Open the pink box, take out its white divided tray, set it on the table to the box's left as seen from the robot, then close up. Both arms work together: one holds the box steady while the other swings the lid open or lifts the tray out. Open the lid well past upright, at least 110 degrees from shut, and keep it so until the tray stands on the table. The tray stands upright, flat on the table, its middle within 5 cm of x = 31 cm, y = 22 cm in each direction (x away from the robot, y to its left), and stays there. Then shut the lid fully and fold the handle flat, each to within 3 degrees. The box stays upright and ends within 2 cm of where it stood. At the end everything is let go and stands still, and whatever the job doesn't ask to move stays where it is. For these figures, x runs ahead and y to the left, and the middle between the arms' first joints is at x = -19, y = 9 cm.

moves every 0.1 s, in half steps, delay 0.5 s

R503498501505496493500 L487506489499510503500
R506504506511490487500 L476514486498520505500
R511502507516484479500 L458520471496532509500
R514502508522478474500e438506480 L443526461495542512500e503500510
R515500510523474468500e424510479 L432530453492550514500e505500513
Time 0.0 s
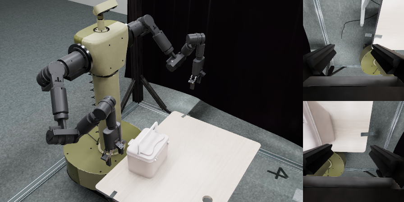C534 R453791549502600501444502417079e403754552 L568794723495600500445498417079e544759760

R515498510523472464500 L430530453490552515500
R516498507522472462500 L430528450489550513500
R515502510523472459500 L428530446486550512500
R516500512520472459500 L427528445484548512500e490510494
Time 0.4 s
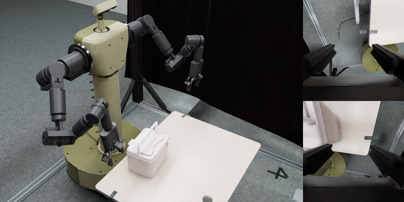C534 R456789549517598512456519412079e396756550 L559798714489599498428490432079e543760759

R514500513519472460500 L427528445481548511500e490510494
R514500513518474458500 L430528445478548510500
R516500512517474456500 L429526444478546510500
R514500513516476454500 L428524442477546508500
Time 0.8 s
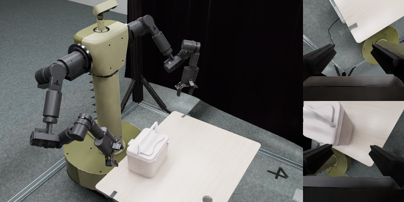C534 R460787551540586533486541410079e384760549 L545803703478597494409478466079e542762758

R513500511515480453500 L428524442473544506500
R514500513512482452500 L428524442471542505500
R514500513511482450500 L428522442468542504500
R514500513509486451500 L430520441465540504500
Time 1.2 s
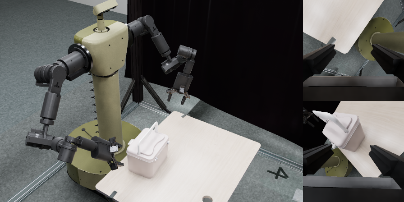C534 R463785552555565552521549415079e379765553 L529808689468594488405468505079e538765756

R514498513508488449500 L432520440464538502500
R515498514507492448500 L432518440462534498500
R515500514505494449500 L434514441460532495500
R515502514504498454500 L434512441457530492500
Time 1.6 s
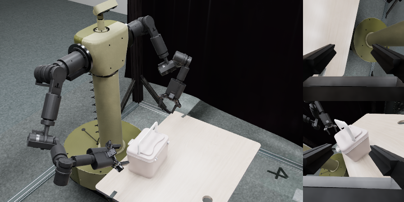C534 R466784554566538565552540424079e379768557 L513812675459588478415471543079e533769753

R515500514505500460500 L436512440456526491500
R514502517505500472500 L439510440454524487500
R514502517505502481500 L439508440452522484500
R507508512501502490500 L445504444450516480500
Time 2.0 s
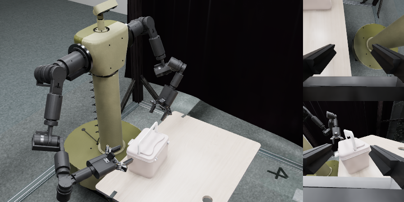C534 R469782556570508571569517430079e385769559 L499814661452581465431490571079e526774754

R502508508 L447500443449512478500
R498508505 L452498447449508474500
R498510505 L453496446447506470500
R500510504 L457494448446500469500e406526544
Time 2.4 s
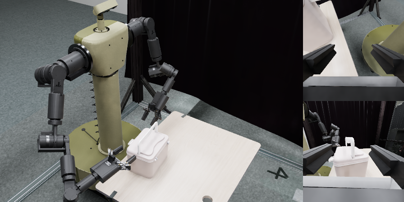C534 R473780558570490571571501430079e390768559 L485814646451569446446525581079e516781758

R500508504 L463490450447496468500e404520541
R499506503 L467486454448494465500
R498504501 L472482454445490464500
L479484459450488464500
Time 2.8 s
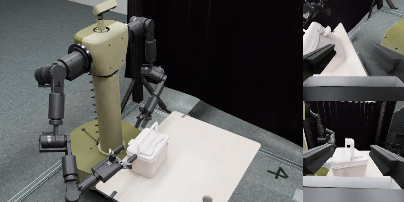C534 R473780558570488570571499429079e391768560 L475811632459550424461566564079e502787766

L486480462453486465500
L493486467466488476500
L496492472477492483500
L497498486488496491500
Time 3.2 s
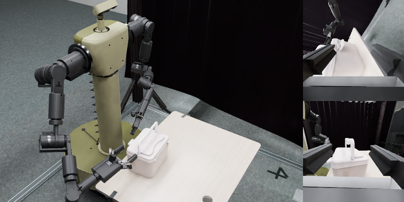C534 R473780559570489571571500430079e391768560 L469807621473523406481594528079e488790771

L497504499
L496506505
L496508505
L495508503
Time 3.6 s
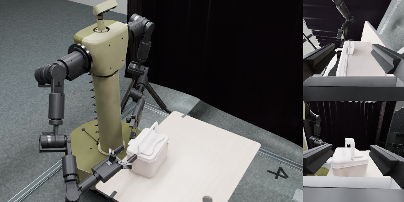C534 R473780559570489571571500430079e391768560 L468803613485500401498600501079e483790770

L496508505
L498506504
L498504501
hold
